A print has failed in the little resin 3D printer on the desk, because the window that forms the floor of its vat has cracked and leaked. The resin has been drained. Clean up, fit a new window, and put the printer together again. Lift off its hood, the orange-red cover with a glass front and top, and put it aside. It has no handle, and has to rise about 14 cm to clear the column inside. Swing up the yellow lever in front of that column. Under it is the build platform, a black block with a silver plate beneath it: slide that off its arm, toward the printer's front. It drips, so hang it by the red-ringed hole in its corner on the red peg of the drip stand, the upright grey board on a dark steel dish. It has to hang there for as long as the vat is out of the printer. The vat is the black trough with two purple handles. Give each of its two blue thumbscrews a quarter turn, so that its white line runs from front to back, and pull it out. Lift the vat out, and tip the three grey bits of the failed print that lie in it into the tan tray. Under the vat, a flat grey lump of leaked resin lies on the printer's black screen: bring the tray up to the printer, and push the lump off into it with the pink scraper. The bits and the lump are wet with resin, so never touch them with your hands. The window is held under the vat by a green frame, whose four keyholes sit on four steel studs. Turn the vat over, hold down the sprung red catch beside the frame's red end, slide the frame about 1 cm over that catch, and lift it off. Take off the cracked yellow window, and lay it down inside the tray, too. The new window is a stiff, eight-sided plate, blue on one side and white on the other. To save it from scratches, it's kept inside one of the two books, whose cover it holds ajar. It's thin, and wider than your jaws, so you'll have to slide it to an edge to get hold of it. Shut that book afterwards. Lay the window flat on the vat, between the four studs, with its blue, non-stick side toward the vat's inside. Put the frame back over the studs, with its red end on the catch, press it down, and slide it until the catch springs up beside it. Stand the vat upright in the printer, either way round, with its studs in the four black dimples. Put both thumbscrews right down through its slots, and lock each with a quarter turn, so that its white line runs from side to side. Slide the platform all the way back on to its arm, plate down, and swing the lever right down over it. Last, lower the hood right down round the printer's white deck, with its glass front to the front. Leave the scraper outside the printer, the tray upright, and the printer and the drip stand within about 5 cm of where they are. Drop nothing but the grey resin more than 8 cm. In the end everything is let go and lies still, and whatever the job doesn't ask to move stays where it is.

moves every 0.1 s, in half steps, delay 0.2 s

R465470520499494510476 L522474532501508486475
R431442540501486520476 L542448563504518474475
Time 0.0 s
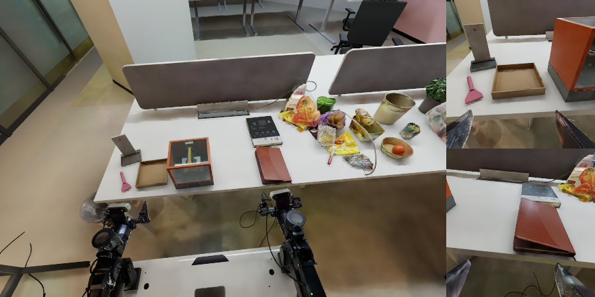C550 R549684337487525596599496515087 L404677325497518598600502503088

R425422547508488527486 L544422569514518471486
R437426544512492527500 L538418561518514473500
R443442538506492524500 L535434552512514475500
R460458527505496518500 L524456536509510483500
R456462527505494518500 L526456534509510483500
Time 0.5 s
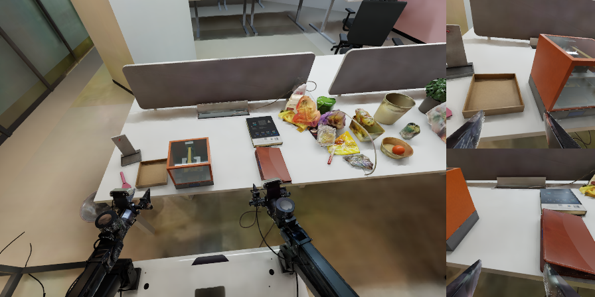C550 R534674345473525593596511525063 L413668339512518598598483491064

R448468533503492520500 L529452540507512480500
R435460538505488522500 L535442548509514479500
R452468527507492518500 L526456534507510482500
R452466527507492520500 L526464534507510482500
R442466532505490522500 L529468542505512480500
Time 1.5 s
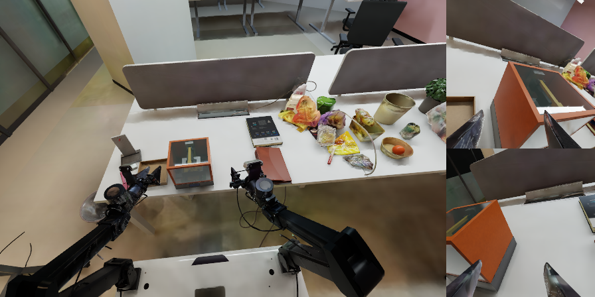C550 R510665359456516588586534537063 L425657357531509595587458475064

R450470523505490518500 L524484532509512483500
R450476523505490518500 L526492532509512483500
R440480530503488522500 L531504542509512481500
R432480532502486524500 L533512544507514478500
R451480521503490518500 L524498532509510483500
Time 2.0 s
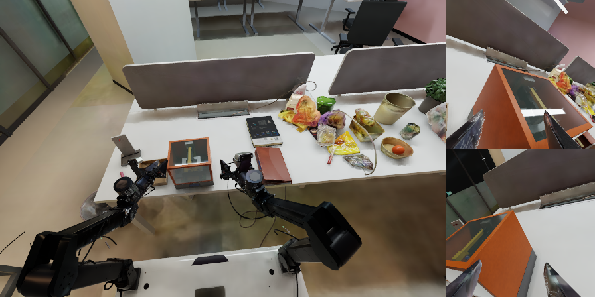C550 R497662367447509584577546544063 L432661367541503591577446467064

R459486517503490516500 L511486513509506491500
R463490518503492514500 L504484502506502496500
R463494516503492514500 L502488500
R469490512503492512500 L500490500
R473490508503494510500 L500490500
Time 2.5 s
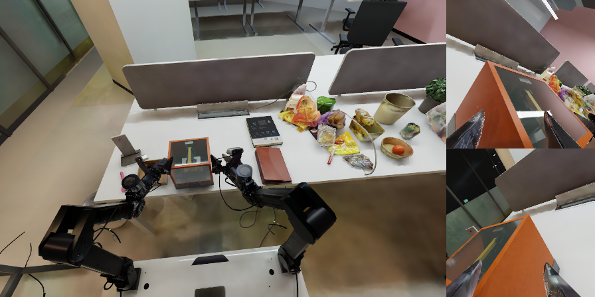C550 R487662373441502581569554549063 L435662371545498589572442463064

R478490507503494508500 L500490500
R482492505501496508500 L500492500
R484492505501496508500 L500494500
R482492505501496508500
R482494505502494506500
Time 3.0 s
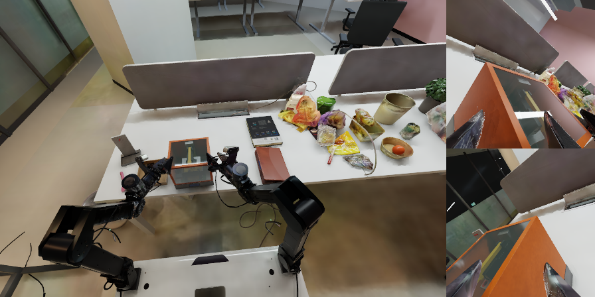C550 R483662375439499579565557550063 L435661371545497589572442462064

R486492501502496504500
R492492499
R496492498
R496492498
R496492498
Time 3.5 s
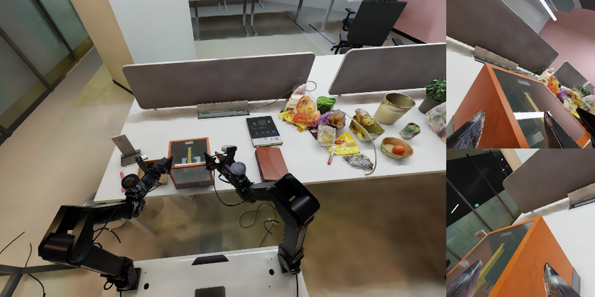C550 R480662376438498578562559551063 L435661371545496589572442462064

R496492498
R498494500
R498496500
hold
hold
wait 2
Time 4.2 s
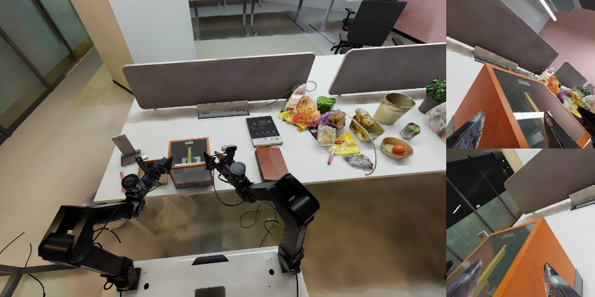C550 R480661376437497578562559552063 L435661371545496589572442462064

R488502497 L508502501
R476504494 L516504501
R476504496 L518506501
R484504499502500500500 L512508503
R488502495502498500500 L512506499500502500500
R485500489500492500500 L516506495500506500500
R479498483500488500500 L523504491500510500500
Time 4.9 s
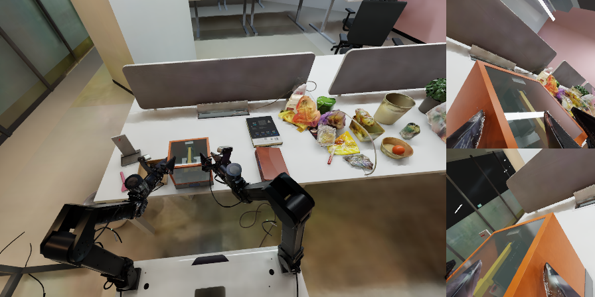C550 R476662375437496578561559553063 L438661371545496589571442461064

R473498478500486500500 L527504490498512500500
R470498476500482500500 L533504486498516500500
R468498474502482500500 L535504486498518500500
R462498469502478500500 L539504483498520502500
R458496465502476500500 L545504481498522502500
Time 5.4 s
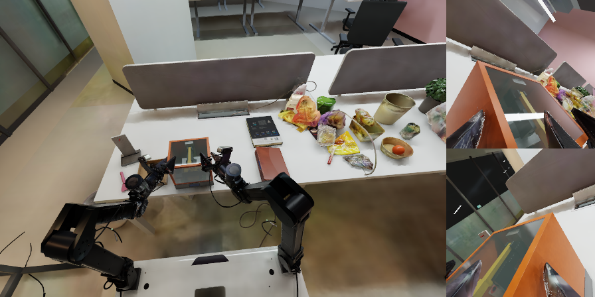C550 R476662375437496578561559552063 L438661371545495589572442461064

R454496461500474500500 L549506479498526500500
R454496461500474500500 L549504479500526500500
R454496461500474500500 L549504479500526500500
R454496461502474500500 L550504477500526500500
R454496461502472500500 L550504477498526500500
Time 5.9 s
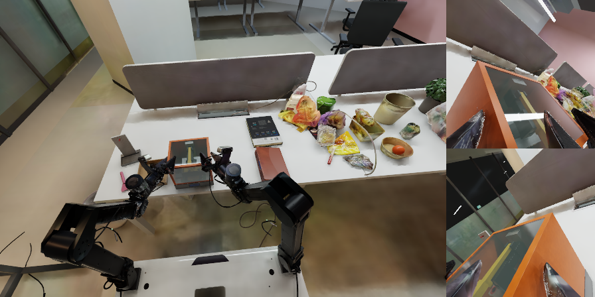C550 R476662376438496578562559552063 L438661371544495590572442461064

R454496461502472500500 L550504477498526502500
R454496461502472500500 L550504477498526502500
R454496461502472500500 L548504477498526500500
R454496461500472500500 L550504477498526500500
R454496461502472500500 L550504477500526500500
R457466459506472502500 L548476477506526500500
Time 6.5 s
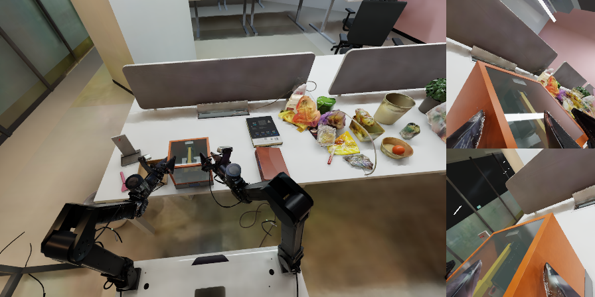C550 R476662376438496578561559552063 L438661371544495590572442462064

R457434459512472507500 L548446477512526501500
R457406459512472507500 L548416475510526501500
R459380457512472507500 L548392475512526499500
R459374457510474505500 L548388477510526501500
R459380459508474503500 L547396479504526500500
R458384461506472502500 L547400479502524502500
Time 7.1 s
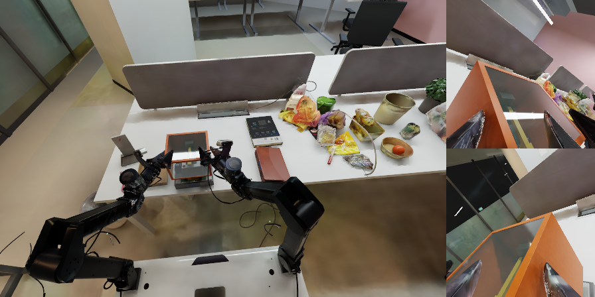C550 R476646376438494578561559553063 L438644371544492589571443459064

R459384459506472502500 L547398479502524502500
R459382459506472502500 L547396479502526502500
R459382459506472502500 L549396479502526502500
R459420457506472502500 L550434477504526500500
R459458455506472502500 L550472475504526500500
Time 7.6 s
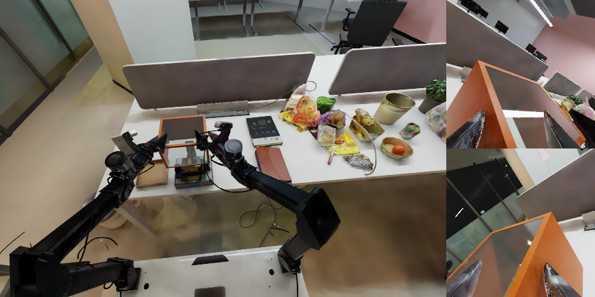C550 R475624377438494578561559553063 L438621372544493590572443461064

R459480455506472500500 L550494477502526502500
R459478455508472503500 L550492477504526502500
R459472455508472505500 L550488477506526500500
R459470455510472505500 L550486477506526500500
R459470455510472505500 L550484477506526500500
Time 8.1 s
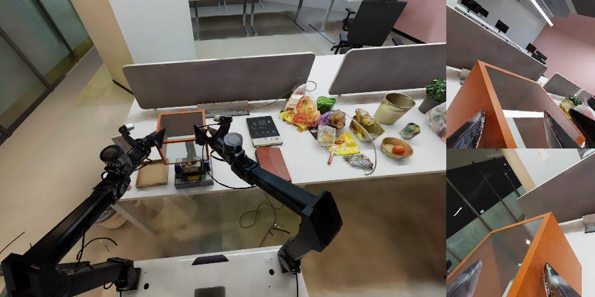C550 R475622377438496578562559552063 L438619372544494590572442461064

R459470455510472505500 L550484477506526500500
R453470485510472505500 L548484507506528500500
R449468515510472505500 L546484537506528500500
R447470509510470503500 L546484529508528501500
R447468509510470503500 L548478527510530499500
R443462516512470503500 L548470539512530499500
R445466506512468503500 L550470527512530499500
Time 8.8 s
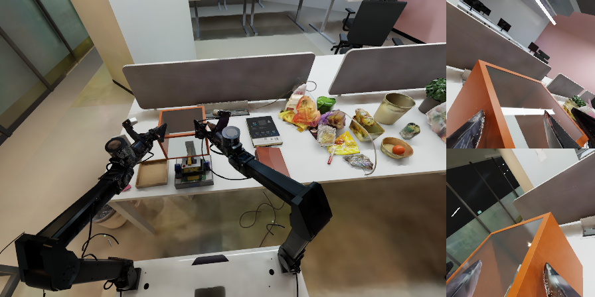C550 R474622388439497579563559551063 L437621383543496590572442463064

R441472506510468503500 L552474528510530499500
R439468516510468501500 L552470537510532499500
R440470504510468501500 L552472526510532499500
R440474502508468501500 L556474526510532499500
R435470512508468501500 L558472536510532499500
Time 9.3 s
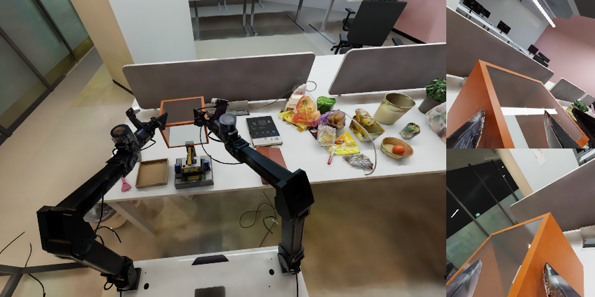C550 R472621403440496580563558551063 L435621398543494590571441462064

R436472502510466501500 L559474524510532501500
R436496494508466501500 L561498518508534501500
R432512496510466501500 L563516522508534501500
R435504482510466501500 L564510506510532501500
R436512462510466503500 L567520486510532501500
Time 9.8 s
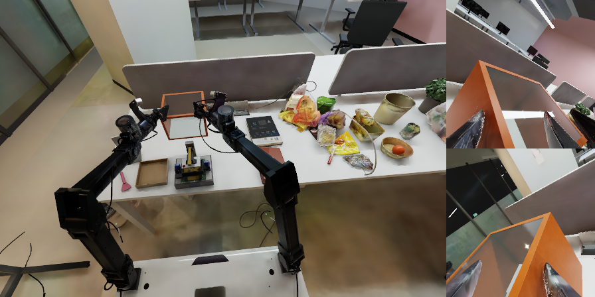C550 R471625416440497580564558550063 L433623412544493590571441461064

R439514450514466505500 L568524474514532501500
R439512448514466505500 L568526472512532501500
R437524448512466505500 L568542474508532501500
R437526448514466505500 L568546472510532501500
R437512448516466505500 L568534472512532501500
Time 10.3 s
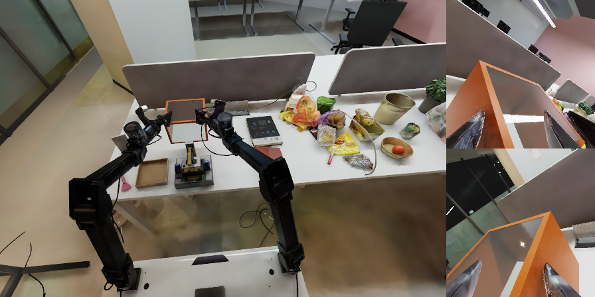C550 R471638419440499580565558549063 L433636414544493590571441461064

R437516448514466505500 L568538472510532501500
R439520448516466507500 L568540472512532501500
R439512448516466507500 L568532472510532501500
R437518448514466505500 L568540472508532503500
R437520450514466505500 L568542472510532501500
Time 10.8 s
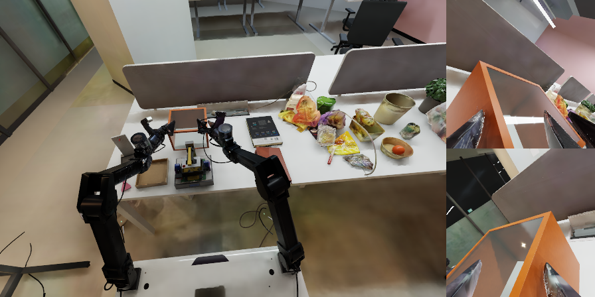C550 R470654419440499580565558549063 L433651415544493590571441461064

R437512450514466505500 L568534472512532501500
R437516450514466505500 L570540473510532503500
R437516450516466507500 L570540473510532503500
R437504448516466507500 L568528470510532503500
R437490448514466505500 L568512470510532503500
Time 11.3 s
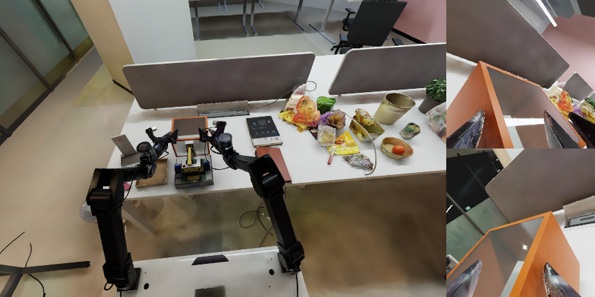C550 R470668419440498580565557550063 L433665415543492590570441461064

R437494452508466503500 L570512475506532500500
R437514456502466500500 L570528479498532502500
R443510460502470500500 L561522480498530502500
R450504463502472500500 L555512480498526502500
R464504472500478498500 L541512483498520502500
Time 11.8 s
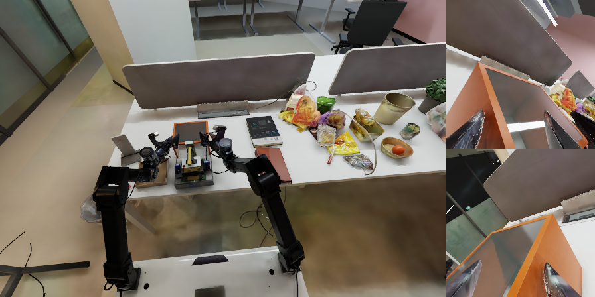C550 R470672419440497580565557551063 L433671415544493590570441461064

R477504482500484498500 L527514488496514502500
R487504489498490498500 L516514493496510502500
R494504496498494498500 L508514497496508500500
R502504500498498498500 L500516498496504500500
R500504500 L500514498
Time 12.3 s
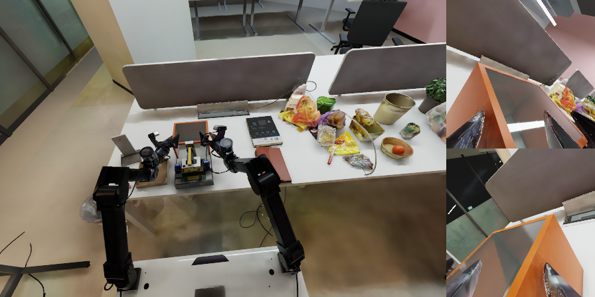C550 R470672419439496579564557552063 L433671415545492589570441460064

R506502500 L496510498
R512498501 L490508497
R516496501 L488506497
R518492501 L484504499
R520486501 L484502497
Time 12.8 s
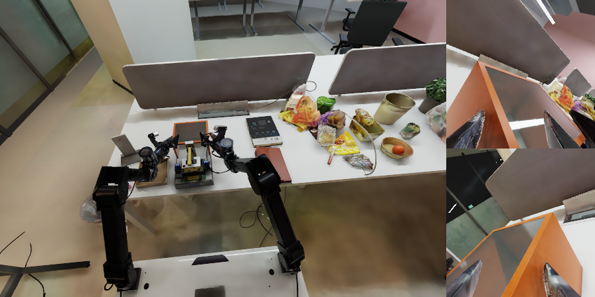C550 R471674419438498578564557552063 L432672415546493589569441459064

R516486501 L486500497
R510488501 L492500497
R504490498 L498502498
R504492498
R504492500
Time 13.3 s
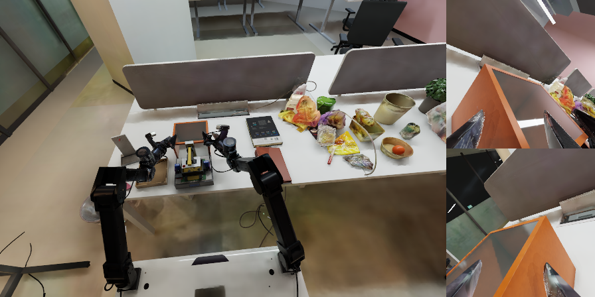C550 R474673420438498579564557552063 L430672415546493589569440459064

R504492500
R502494500
hold
hold
hold
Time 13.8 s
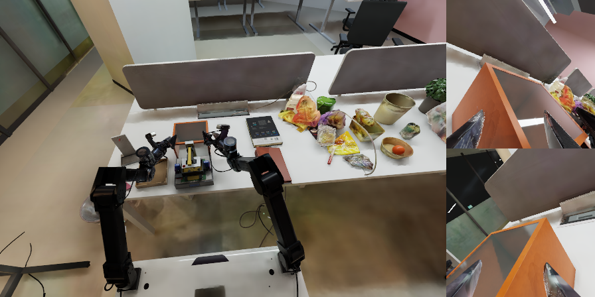C550 R474671420438498579564557552063 L430672415546494589569440460064

hold
R519488483502496500477 L487484479500498504460
R536476466502492500477 L475468456500496506460
R547460461506490500488 L465452448501496508460
R532468476506494502500 L476470466502496506470
R511490481508488497500 L499494460500498506482
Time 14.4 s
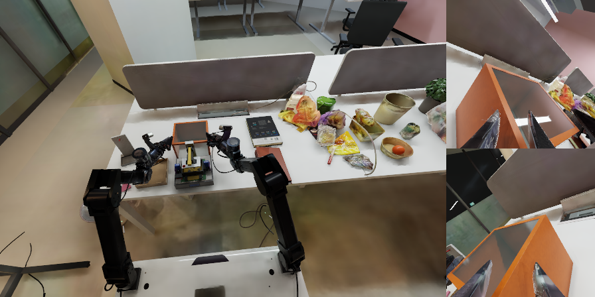C550 R480668415435498576562557554040 L426666408545495589571441461018

R502508476509482491500 L516510441497496508500
R502508470511478487500 L521502429501496510500
R503498482511486493500 L511492457505496508500
R501500482511486493500 L509496456503494510500
R499508478511482489500 L514504443501492512500
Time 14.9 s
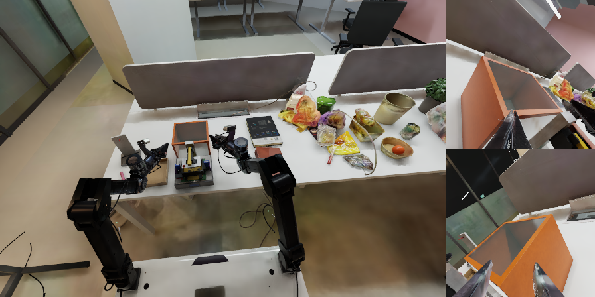C550 R482668410427498568557551564040 L428665395544498590574444462000

R500510474513478487500 L521504431501494512500
R501506484511486491500 L513504459501496508500
R499508484509486491500 L513504461503492512500
R499510480511482489500 L522506447503490516500
R500514474511478487500 L530506436503490518500
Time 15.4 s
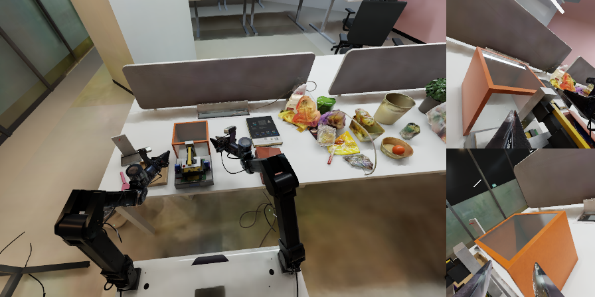C550 R482669405418499558552542574040 L431666382540502592580450466000

R501512484507486490500 L517506461501492514500
R501512484509486491500 L518510463499488516500
R499514478509482489500 L527514454499486522500
R502516474511478487500 L540516443498486526500
R501512484507486490500 L520514465499488520500
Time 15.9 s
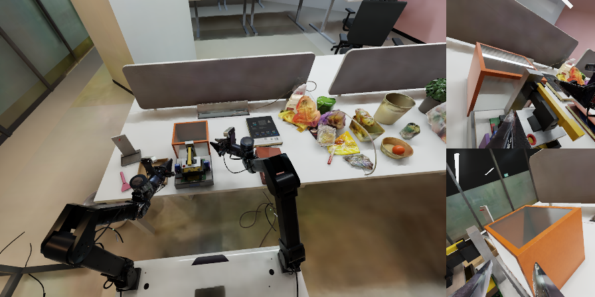C550 R482671400411502545543533584040 L440667368535506594587461470000

R501512484509484489500 L518514467497488520500
R499512480511482487500 L527516456496486524500
R502514474511478487500 L538516446498486528500
R502516470513474485500 L537520460498482532500
R502520464515468481500 L538518472498480534500
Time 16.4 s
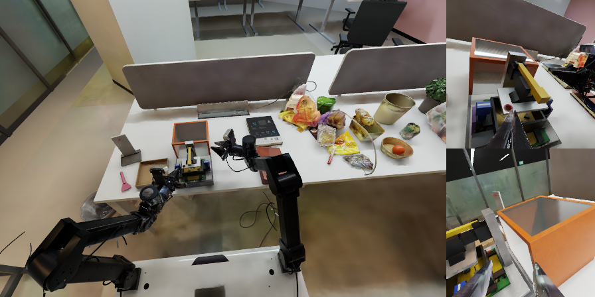C550 R482673395406508532533524591040 L449668357527511596594476476000

R503522460517466479500 L535516510498480532500
R503524458517464479500 L529514544498482530500
R503526456515464479500 L514514561499486522500
R503526454515464481500 L508514565499490516500
R501528452515464481500 L503512552499494510500
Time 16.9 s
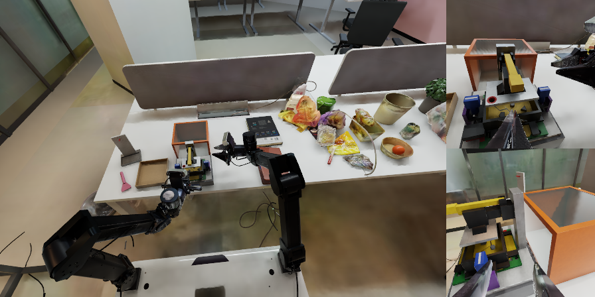C550 R483677388402520509511508599040 L458671360513516598599496488000

R501532450513462481500 L502508534
R501530462505474486500 L503494516
R500522472498486496500 L503482508
R499510488 L502460506
R498506494 L499440508
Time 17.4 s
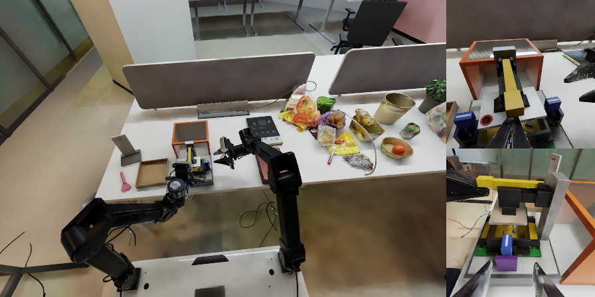C550 R483680380406532491490498599040 L458671367509517598600501490000

R498506494 L497432516
R498508494 L496432524
R498506496 L496438536
R498502496 L495440542
L496466528
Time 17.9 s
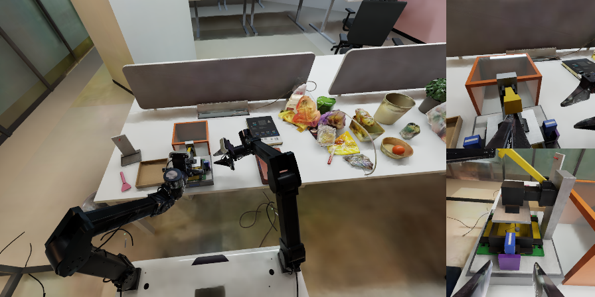C550 R483681380405531490489499599040 L458655371510516598600500490000

L496478532
L495482538
L493478542
L498488526
L498494524
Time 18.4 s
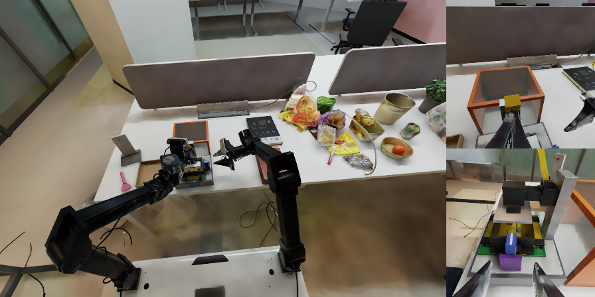C550 R483681380405531490489499599040 L457647379510517598599500490000

L498498526
L496496526
L499498522
L499498520
L499498520
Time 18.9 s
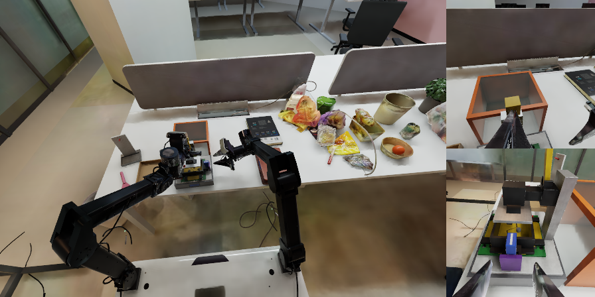C550 R483681380405531490489499599040 L456646384510517598599500490000

L497498520
L497498520
L499500514
L499502510
L500502506
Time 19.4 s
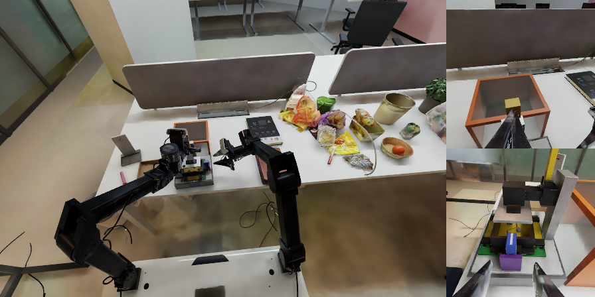C550 R483681380405531490489499599040 L456645387510517598599500490000

L500502506
L500502506
L500502506
L500502504
hold
hold
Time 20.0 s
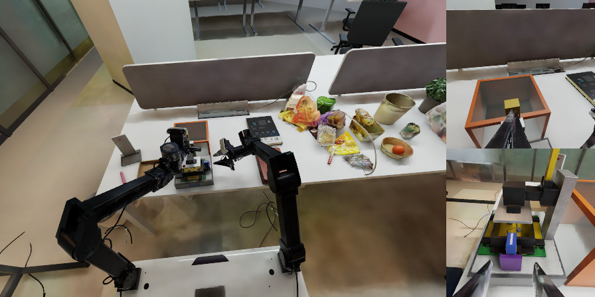C550 R483681380405531490489499599040 L456645388510517598599500490000

hold
L498504470496498500540
L498506440492498499540
L498504436492498499540
L503522452482492497521
L503548462470488498508
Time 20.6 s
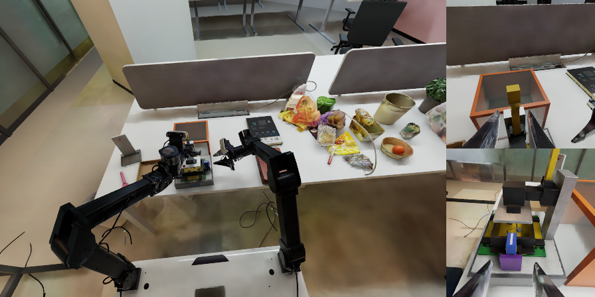C550 R483681380405531490489499599040 L456645380509520598600501491044

L504562468462486497500
L504560472462484497500
L504558476464484498500
L501554478468486500500
L499542482474488500500
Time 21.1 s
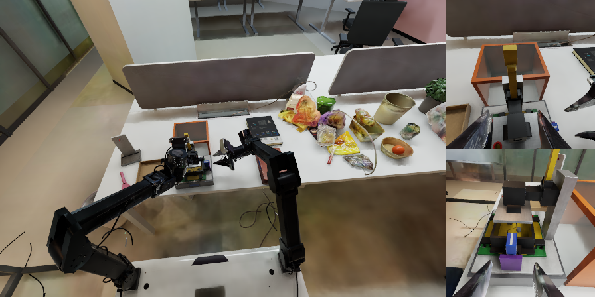C550 R483681380405531490489499599040 L457656373500544590600499501051

L499524488486492499500
L499522488488494499500
L501520490488494499500
L501520490488494499500
L501520490488494499500
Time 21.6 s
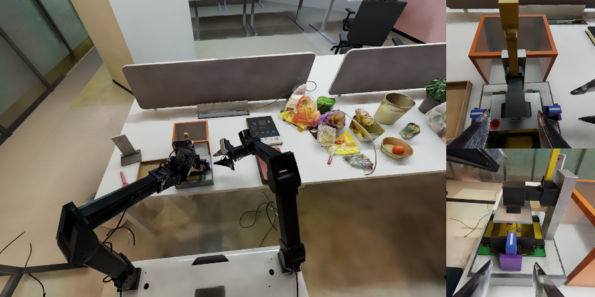C550 R483681380405531490489499599040 L457663371495556583600499506051

L501518490488494499500
L503518488488496499500
L503518490490496499500
L503512492494498500500
L500506494
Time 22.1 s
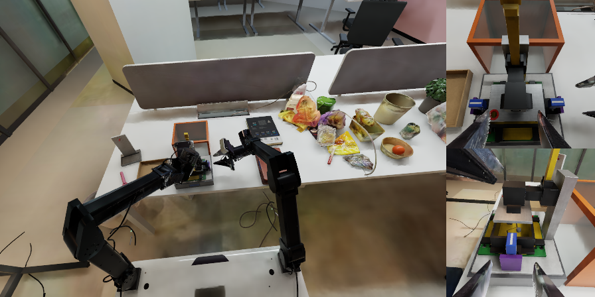C550 R483681380405531490489499599040 L458666370492562578600500510051

L500502496
L500502496
L500502496
L500502496
L500502496
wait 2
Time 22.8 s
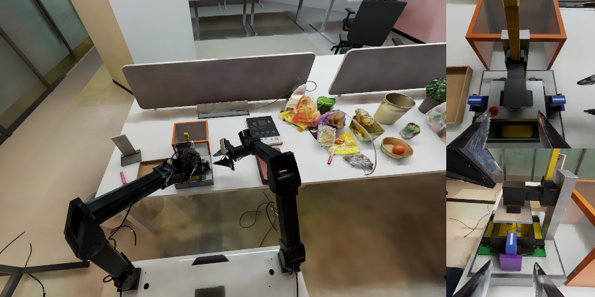C550 R483681380405531490489499599040 L458667369492563577599500510051

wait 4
L497510514
L496520524
L496524530
L497518522
L499512520
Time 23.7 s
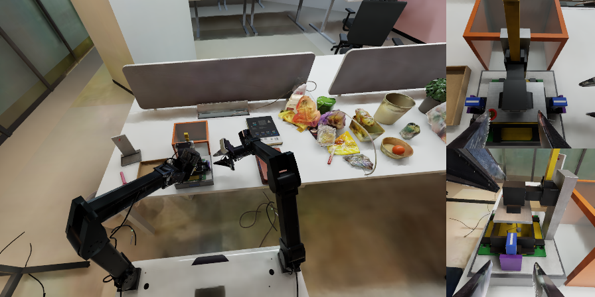C550 R483681380405531490489499599040 L457670372492564577599500511051

L499512520
L499514518
L499510518
L501508518
L501510518
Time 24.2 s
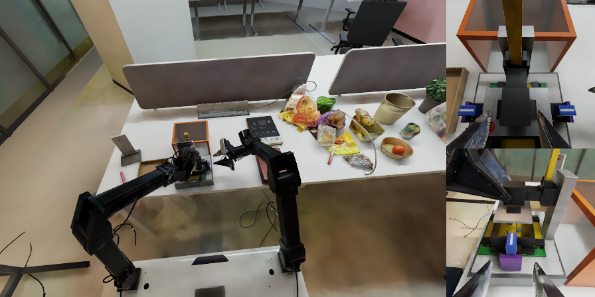C550 R483681380405531490489499599040 L457673375492564576599500511051

L501506516
L501502512
L501498508
L502498506
L502498506
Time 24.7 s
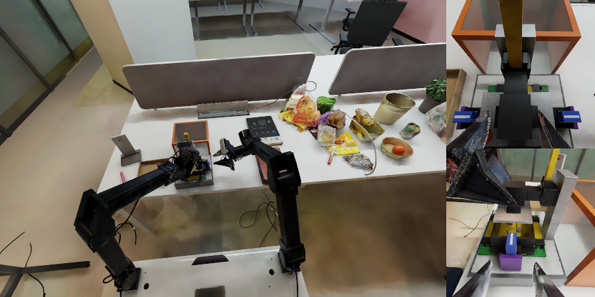C550 R483681380405531490489499599040 L456674376492564576599500511051

L502498506
hold
hold
hold
hold
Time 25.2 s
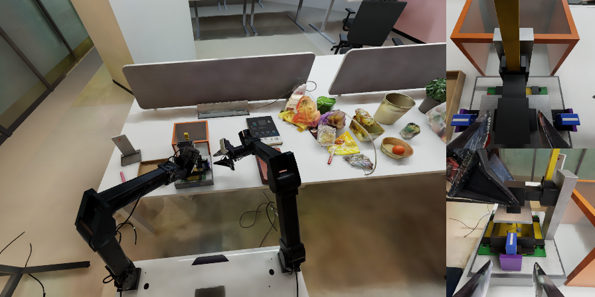C550 R483681380405531490489499599040 L457674377492564577599500510051

L500500500500498500460
L500500500500498500460
L498500500500498502463
L498500498500498502473
L496502498500498502473
L496500500500498502473
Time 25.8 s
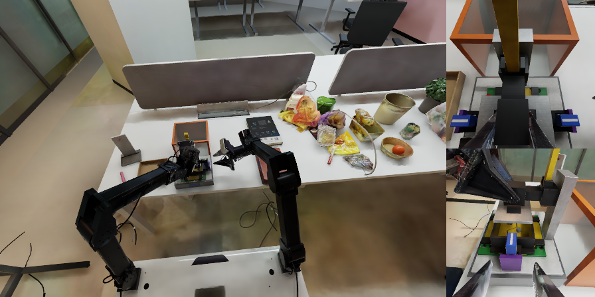C550 R483681380405531490489499599040 L457674377492564577599500510028

L501502482
L504502466
L505502456
L505502454
L503500456
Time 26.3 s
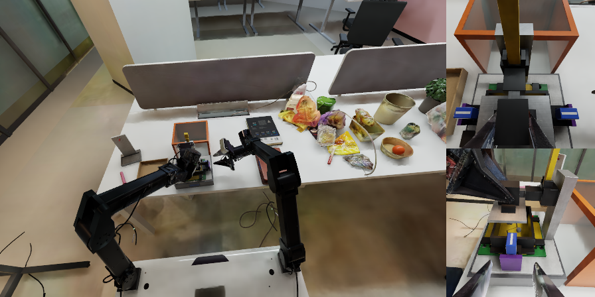C550 R483681380405531490489499599040 L457674373490563577599501511028

L501498460498502498490
L477486458498504500490
L457470457500506502490
L468474470
L478490476497516510490
